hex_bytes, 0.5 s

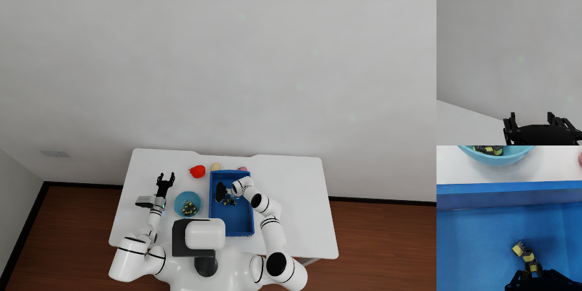R 89 1391 521, -7 98 16, 7 -16 98, 14. L -264 1263 610, 15 6 99, 92 -36 -12, 62. Camera 1417, 1 84 54, 100 -1 0

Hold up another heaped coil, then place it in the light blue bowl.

84C80D5D381D807880FFF800800800800800800000
